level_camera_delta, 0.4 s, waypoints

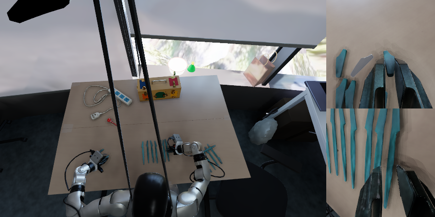R 48 1003 238, -61 78 12, 79 59 18, 18. L -334 990 187, 45 70 56, 79 -2 -61, 11. Camera 1021, 1 88 47, 100 -1 0

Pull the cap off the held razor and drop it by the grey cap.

R501489498500498499500 L497501498500499501489
